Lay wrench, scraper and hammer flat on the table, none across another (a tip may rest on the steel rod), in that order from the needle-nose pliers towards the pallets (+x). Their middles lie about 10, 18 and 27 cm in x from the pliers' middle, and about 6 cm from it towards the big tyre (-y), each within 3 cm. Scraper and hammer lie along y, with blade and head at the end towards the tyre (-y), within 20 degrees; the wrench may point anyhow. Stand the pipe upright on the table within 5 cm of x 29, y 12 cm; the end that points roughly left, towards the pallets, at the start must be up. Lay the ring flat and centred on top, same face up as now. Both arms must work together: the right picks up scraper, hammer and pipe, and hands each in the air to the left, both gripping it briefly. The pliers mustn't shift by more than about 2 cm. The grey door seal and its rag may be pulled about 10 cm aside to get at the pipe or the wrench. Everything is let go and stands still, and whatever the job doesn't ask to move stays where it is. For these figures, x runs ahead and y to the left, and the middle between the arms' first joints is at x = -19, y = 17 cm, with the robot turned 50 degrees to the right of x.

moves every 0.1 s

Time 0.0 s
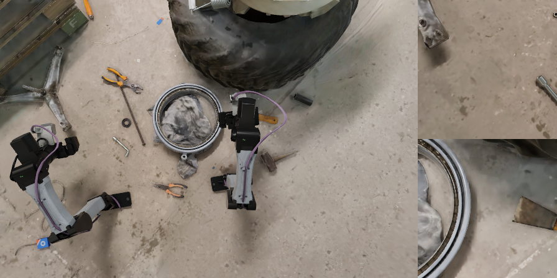C585 R526765292493588546599499516094 L355766263493588547599499516094

R504508495496498498500 L499507501498494499500
R507515490493496496500 L499514502497488498500
R517530481486493492474 L508530504493481495460
R526541475481491488474 L516541505491476492460
R537551468476490486486 L528554507488472489460
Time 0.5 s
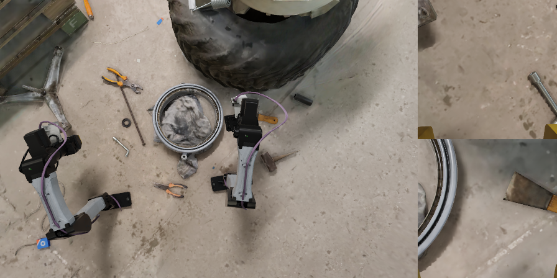C585 R531774287497594533598495521069 L360776265492592538596496529051

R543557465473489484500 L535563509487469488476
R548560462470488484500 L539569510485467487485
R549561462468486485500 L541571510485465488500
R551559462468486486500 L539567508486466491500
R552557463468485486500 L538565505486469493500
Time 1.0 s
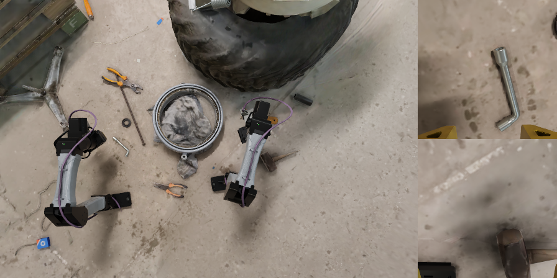C585 R549799273512599494594491534069 L378805268498599514581493559032

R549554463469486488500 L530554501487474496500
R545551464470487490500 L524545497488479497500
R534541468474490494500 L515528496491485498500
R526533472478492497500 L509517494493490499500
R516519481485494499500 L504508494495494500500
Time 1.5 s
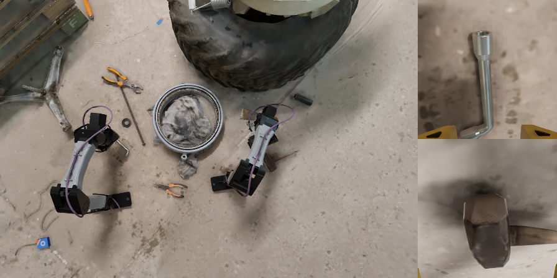C585 R563819261521591463589498545069 L386819269500600503568498573032

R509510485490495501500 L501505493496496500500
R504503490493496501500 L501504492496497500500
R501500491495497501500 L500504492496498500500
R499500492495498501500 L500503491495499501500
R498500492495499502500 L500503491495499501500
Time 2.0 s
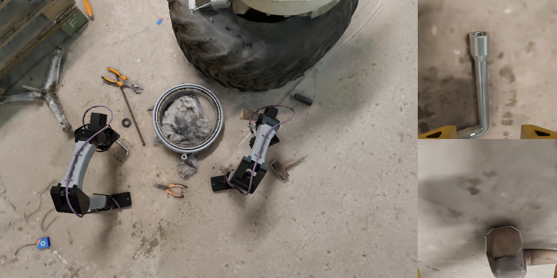C585 R565821260523589461588498547069 L386819270500600503567497575032

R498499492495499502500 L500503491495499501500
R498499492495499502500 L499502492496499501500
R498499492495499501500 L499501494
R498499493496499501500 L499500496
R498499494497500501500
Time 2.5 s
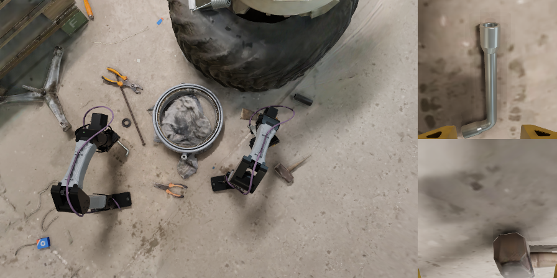C585 R565821259523588459588500548069 L386820268500600499566500575032

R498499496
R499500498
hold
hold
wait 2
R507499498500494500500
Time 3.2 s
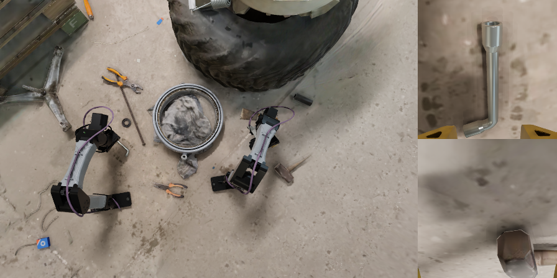C585 R564821258522588457588502548069 L386820267500600499566501575032

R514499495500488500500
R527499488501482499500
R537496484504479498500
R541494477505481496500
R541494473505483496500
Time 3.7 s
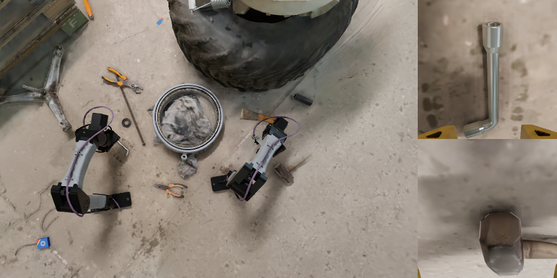C585 R573821248525588459580505560069 L386820267500600499566501575032

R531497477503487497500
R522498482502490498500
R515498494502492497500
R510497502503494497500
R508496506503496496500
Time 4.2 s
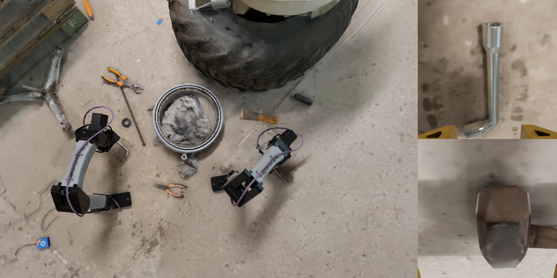C585 R578822240526588461575507566069 L386820267500600499566501575032

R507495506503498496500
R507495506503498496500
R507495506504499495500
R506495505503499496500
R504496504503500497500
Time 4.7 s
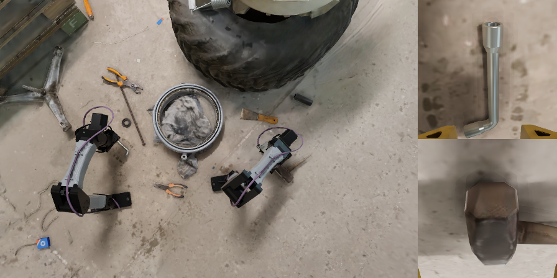C585 R580821242529588463574503567069 L386820267500600499566501575032

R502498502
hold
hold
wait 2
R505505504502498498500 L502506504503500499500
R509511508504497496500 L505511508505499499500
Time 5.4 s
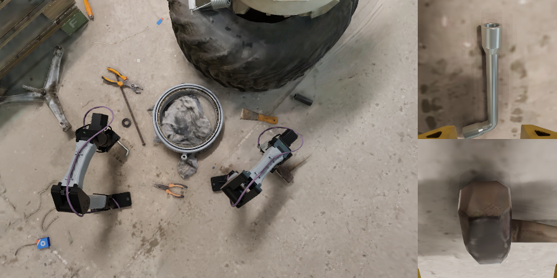C585 R580821242531588464574502567069 L386820268500600499566501575032

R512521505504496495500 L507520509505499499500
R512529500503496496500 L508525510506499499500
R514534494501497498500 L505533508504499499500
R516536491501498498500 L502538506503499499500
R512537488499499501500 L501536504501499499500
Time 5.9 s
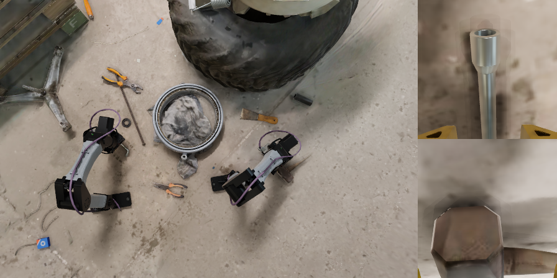C585 R585831240535588467573497569069 L388833267500600501566500575032

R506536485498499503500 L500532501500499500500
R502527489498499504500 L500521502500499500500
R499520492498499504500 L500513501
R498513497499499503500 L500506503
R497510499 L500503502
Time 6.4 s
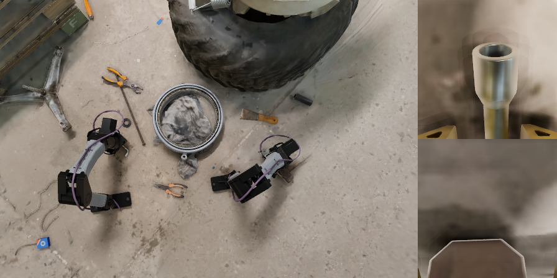C585 R586838236533588466573499569069 L388840266500600499566501575032

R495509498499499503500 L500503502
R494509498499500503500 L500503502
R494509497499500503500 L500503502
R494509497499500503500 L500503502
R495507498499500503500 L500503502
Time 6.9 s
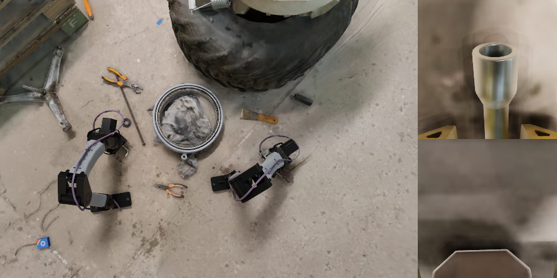C585 R586840236532588465572501569069 L388840266500600499566501575032

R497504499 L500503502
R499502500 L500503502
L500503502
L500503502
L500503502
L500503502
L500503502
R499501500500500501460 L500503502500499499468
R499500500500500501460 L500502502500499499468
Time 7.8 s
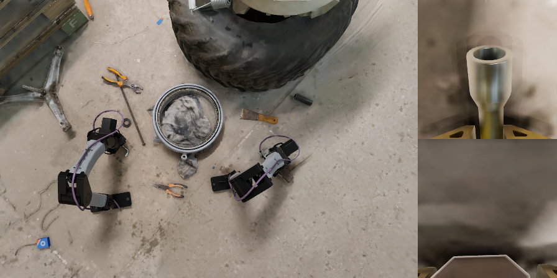C585 R586840236533588465573500569046 L388840267500600500566500575012

R497501499499500502460 L500503500499499500487
R498501500500500501461 L500503499499499500491
R498501500500500501461 L500502498498499500491
R498501500500500501460 L499502496497499500490
R497495497498500501490 L498495492495499500490
R496489495496501501490 L498489488494500501490
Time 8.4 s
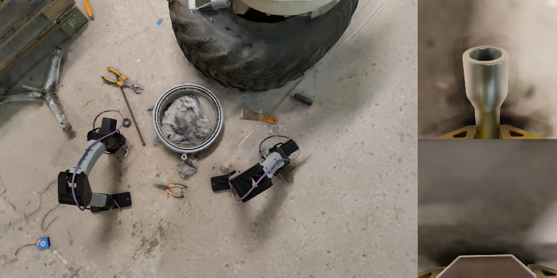C585 R586840236532588465573501569041 L388840266500600499566501575010

R493476496495502501490 L501476485493504501490
R489463497495503501490 L505464486495508501490
R479448504499507502490 L516453488499517500490
R476434512504509500490 L525447488503525499490
R469426524512514500490 L536452481503534499490
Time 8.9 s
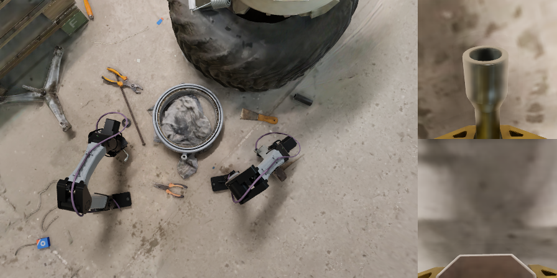C585 R576833239518593467574509566041 L394829261498600496578504562010

R462426532518519502490 L541459476502539499490
R447431534521524508490 L546469473502543499490
R435436532522527514490 L548475474503544498490
R428436531522529519490 L550483476505544497490
R427434533523530521490 L551489477506545496490
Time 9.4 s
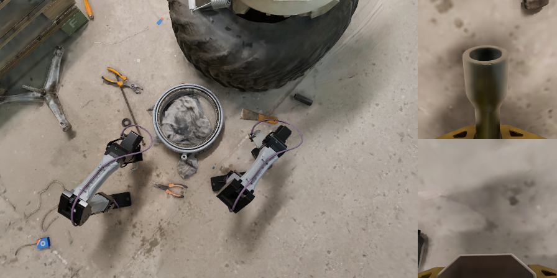C585 R557813256496600493587507548041 L415822249498600499599502511010

R429431537523530524490 L552498477505544496490
R430430541524530526490 L553505476504544496490
R431428542524529529490 L548514478503539496490
R430426544525527532490 L543521480501535498490
R428419544525525536490 L532525486500526498490
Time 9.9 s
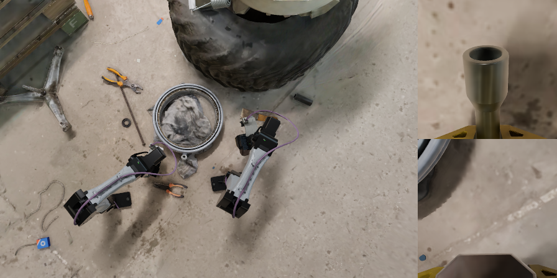C585 R535796271470594519594525524041 L434827237500600501591500459010

R427413545526523539490 L525525490500519498490
R427405544528519543490 L514522494500511498490
R427397544530516546490 L507519497500507499490
R428388542530511549490 L504513499500504499490
R428378540532507551490 L504508500
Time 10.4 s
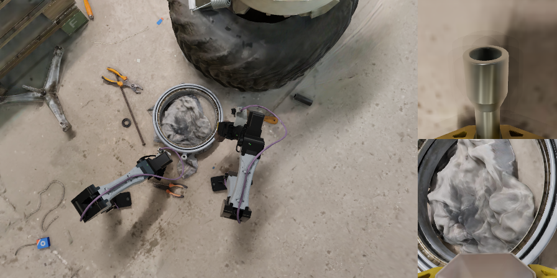C585 R513780283447574541582557505041 L436836234499600500586501449010

R430371536532501552490 L504504501
R432364531534497552490 L504502501
R436366523533492551490 L503502501
R439368516532488550490 L503502501
R444375509531485547490 L502503501
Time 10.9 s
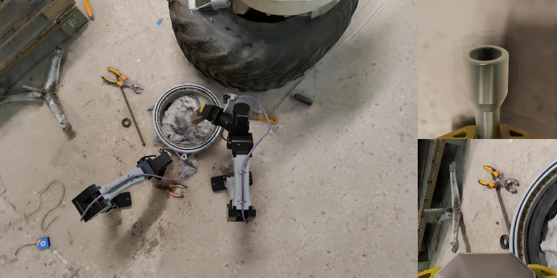C585 R494763297427542554550586500041 L437838234500600501586501448010

R446377505530483546490 L502503500
R448384501529482543490 L502503500
R449390498528481541490 L502502500
R454396493527482537490 L503502501
R458400488527482533490 L502502501
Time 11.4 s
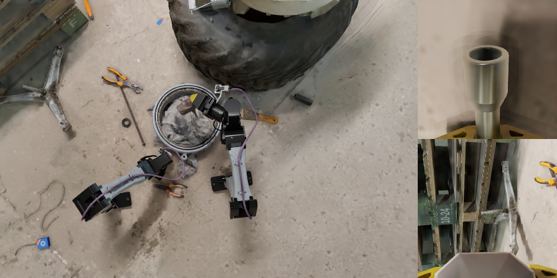C585 R483758305417523552524597496041 L437839234500600501586501448010

R465402484528484529490 L502503500
R472405480530486524490 L501502500
R482406476532488519490 L502502500
R490406474534491515490 L502501500499501500490
R495406474536493513490
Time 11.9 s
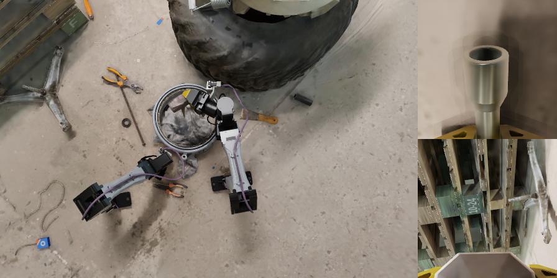C585 R475758307412513546510599490041 L437840234499600501585501448010

R496408474536493511490
R496410474536494510490 L502499500
R497412474535494510490 L502499500
R498414475535495509490 L502499500
R499417477535496508490 L502499500
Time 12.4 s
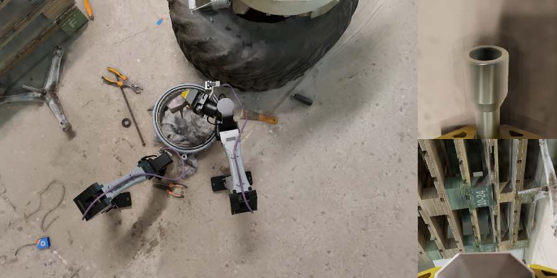C585 R474753305410508543506600493041 L437840234499600500585501448010

R500424480534498507490 L502499500
R501438486530499506490 L502499500
R502459495523501505490
R502479505515503503490
R503493512509505502490
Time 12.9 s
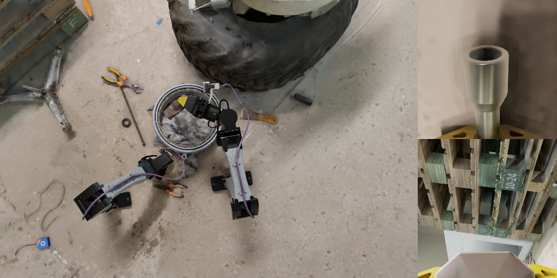C585 R473735298407493537499599517041 L437840234499600500585501447010

R503498514506506501490
R503500514504506501490
R503502513502506501490
R503503509501504501490
R502502504
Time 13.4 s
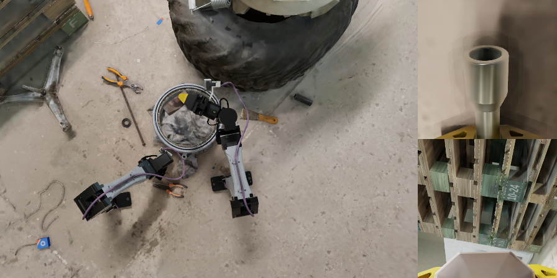C585 R474734301409491541499598520041 L437840234499600500585501447010

R501502501
R500503499
R500503499
R500503499
hold
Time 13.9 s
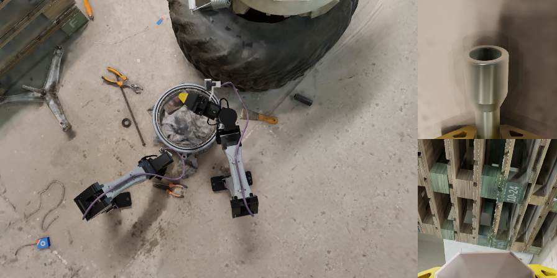C585 R474735301409491541499598520041 L437840234499600500585501447010

hold
R500498498
R500498498
R500498498 L500500501500500500514
R500498498 L500500501500500500512
R499498498 L500500501500500500510
R499498498
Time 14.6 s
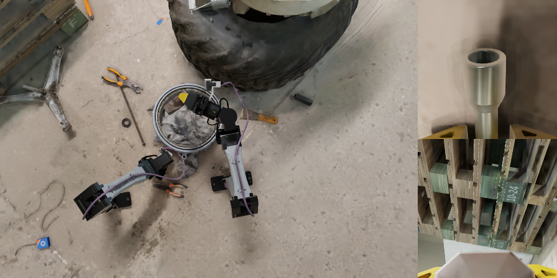C585 R474735301409491541499598520041 L437840235500600500585500447021

R500499499
R500499499
L496498497499500502500
R499499499 L493494494497500504500
R500498499 L495484496498499503500
L498474498500498502500
L506462507506494496500
L513453513511491490500
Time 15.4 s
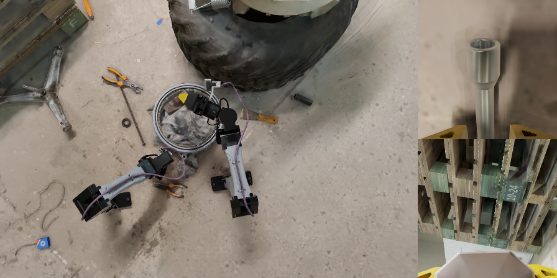C585 R474735301409491541499598520041 L439833235500600501586500449021

L520445523519485482500
L524442530525481476500
L525441532527477472500
L526440534529474469500
L523440533528473467500
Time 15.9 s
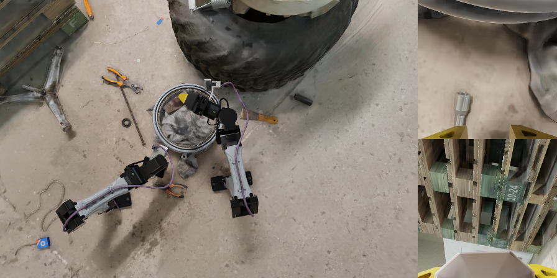C585 R474735301409491541499598520041 L447811244527591532593485465021

L521440534528472465500
L520437535528471463500
L520432535529471461500
L518429534529471460540
L515426532529471458540
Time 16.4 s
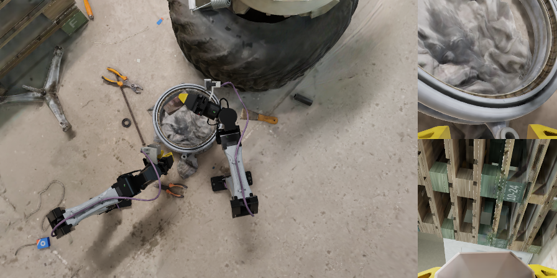C585 R474735301409491541499598520041 L455791254543560568588457482049

L511425530528470457532
L507424527527470456512
L504425524525470455506
L501429522524470456500
L498435519521470456500
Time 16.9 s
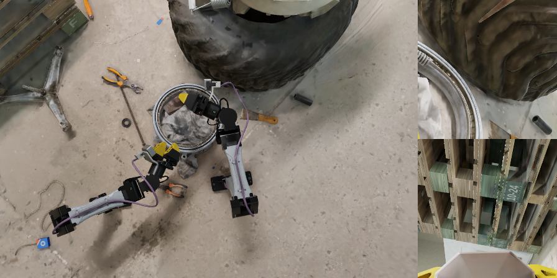C585 R474735301409491541499598520041 L461769262535517592566426488071

L496434516519471456500
L495428516518473453500
L494423515517474452500
L493429515516477455500
L494439514514480459500
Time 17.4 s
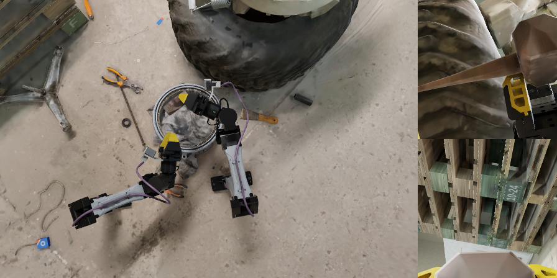C585 R474735301409491541499598520041 L465747269506486599529405485071

L496455514511484467500
L498466514508487474500
L497479512506490483500
L496487511504492489500
L496495507502495494500
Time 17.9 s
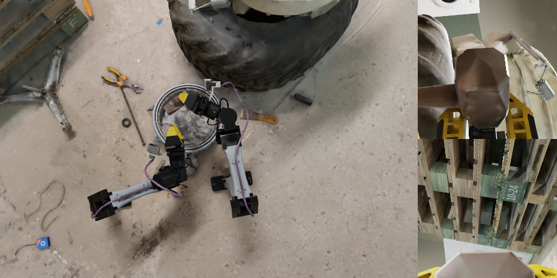C585 R474735301409491541499598520041 L467737274487477597504403478071

L497498504501497497500
L497498503
L498499503
L499500503
L499500503
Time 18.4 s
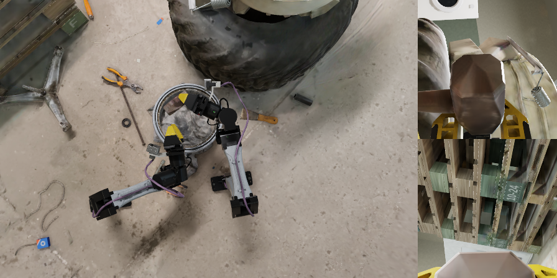C585 R474735301409491541499598520041 L466736274485477596502403477071

L499501503
L499501502
L500500501
hold
hold
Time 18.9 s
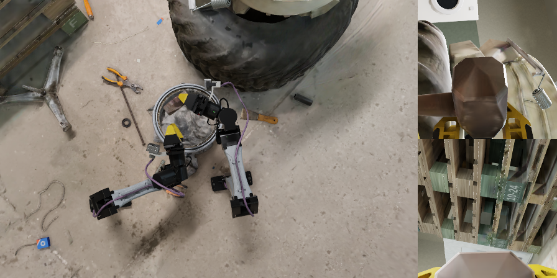C585 R474735301409491541499598520041 L466736274485477596503403477071

hold
L504503506498501503500
L507506511497502506500
L505504522497502506500
L502499528498503504500
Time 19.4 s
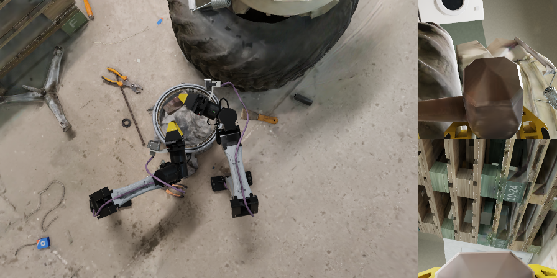C585 R474735301409491541499598520041 L466738279485479597508402480071

L499492533500503501500
L497489533500503499500
L497490527501503497500
L499494522501502497500
L502500513501503498500
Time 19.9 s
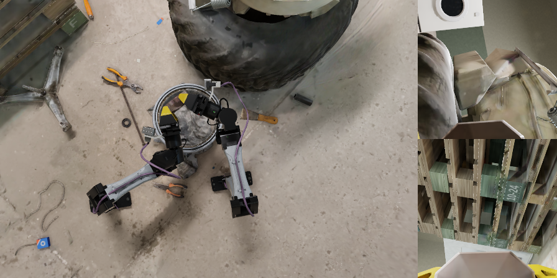C585 R474735301409491541499598520041 L462733291482479596507402480071

L505502508
L505502502500503499460
L505501500500503499460
L504500500500502499460
L503501500500502499460
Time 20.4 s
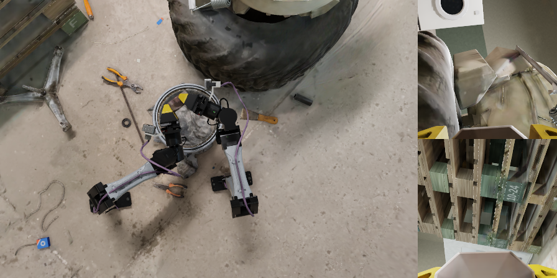C585 R474735301409491541499598520041 L462734292483479596507402480041

L503500500501502499460
L503500500501502499460
L503500500
L503501500
L503501500
L502501500
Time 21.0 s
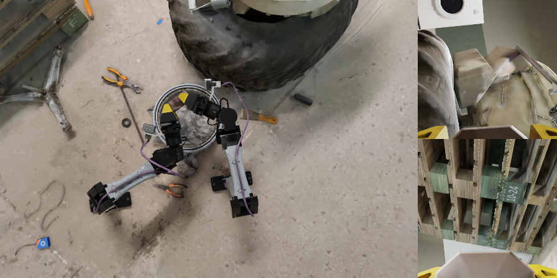C585 R474735301409491541499598520041 L462734292484479596507402480041

L502501500
L502501500
L502501499
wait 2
R500514503494498498490 L492484494505501492490
R500528507488497497490 L483466487510503485490
R502542511482496496540 L473450480515504479490
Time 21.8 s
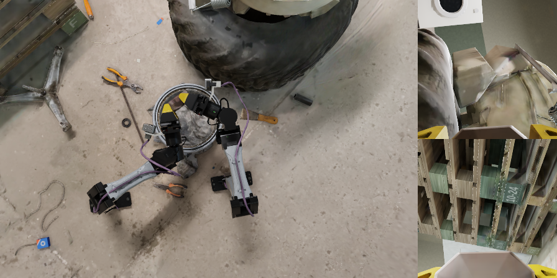C585 R474735301409491541499598521043 L463734292484478596506402479041

R503555514476496495540 L463433472519505472490
R504550514478496496540 L462434472518505474490
R504550516480498496517 L460426472519504473490
R507544511484497496513 L458425472518503474490
R510540507486497497505 L457424471518502474490
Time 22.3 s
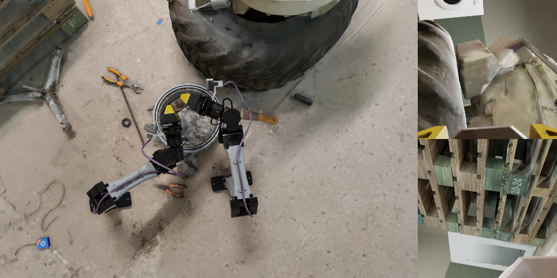C585 R476733300407490536497598520094 L464738292489478597506402479041

R519541503486498497500 L457428472515501476490
R527541501486500497500 L456433474513500478490
R538555505479506497500 L454447478506498482490
R544570510470511497500 L451461483500496487490
R550591514459517497500 L442477487492493493490
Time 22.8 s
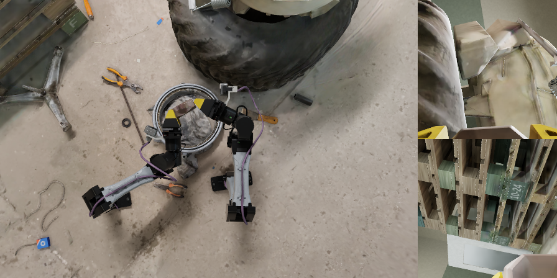C585 R490730296411489543499597523095 L465741288497482598508402483041

R554607517450522498500 L437487488487492497490
R555630520440525498500 L432480483487495493490
R558645523433527500500 L429464477489497485490
R562651518430529499464 L429450474491499478490
R566651509430530498464 L431445475492499473490
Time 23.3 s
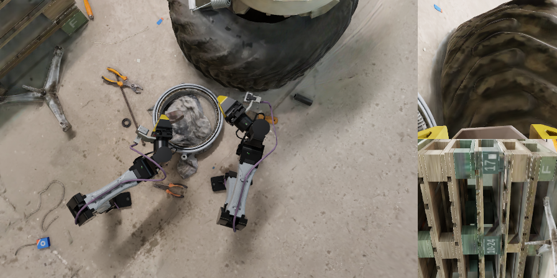C585 R510744300430508571507600496069 L450767286498525597539411523041

R569648500429529497480 L437450480490501471490
R571646493428528496500 L445460485487502472490
R570645484427525497500 L454471490485505474490
R565643474427522499500 L463477493484507475490
R558639464428518503500 L470481495484510476490
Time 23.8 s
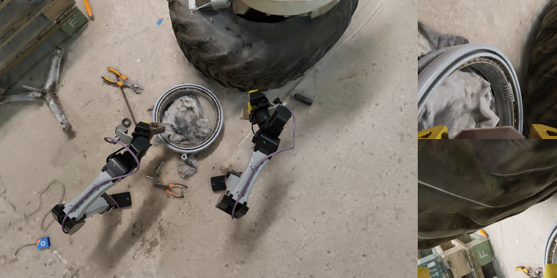C585 R542768307469551581507586449059 L430783280506569573534430563041

R550632457430516505500 L474483497484512476490
R547626451431515508500 L474492497484513477490
R543622446431514509500 L473501498484515480490
R539619442433513512500 L471513498482516481490
R532616439434512514500 L471525498479517483490
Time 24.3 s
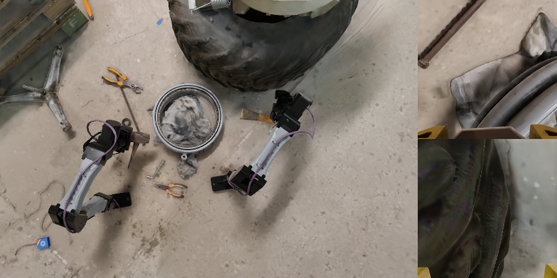C585 R573791308497584554492554416059 L409802273521593529526466590041

R520609438439510517500 L472535500477517482490
R508602438443508520500 L472541499476516482490
R491589438451505523500 L477535499480514482490
R479579439456502524500 L483526502484511481490
R467567439462500525500 L493508505492509483490
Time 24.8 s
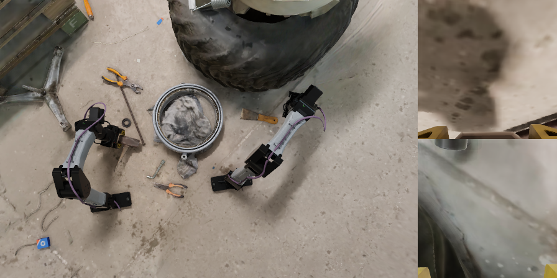C585 R590807308506595531480531407059 L392831272533594487527504596041

R460560441465498526500 L499495507497507484490
R457557442467497526500 L505483505502506487490
R455556443468497526500 L509478503502505488490
R455557443468497527500 L509477501502505490490
R454557443468497527500 L509476501502504491490
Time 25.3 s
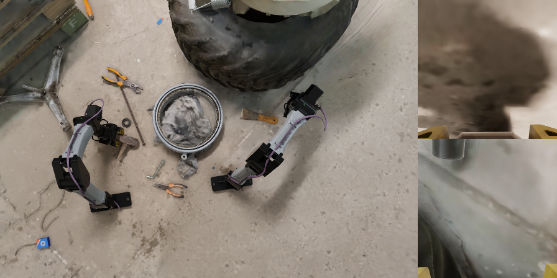C585 R591808308507596529479529407059 L390835273537591483530505595041

R454557443468496527500 L509476500502503492490
R455553444469497526500 L509476500502503492490
R457543448472497523500 L509476500502503492490
R462527454477497519500 L509476500502503492490
R468512463483498515500 L509477498501502492490
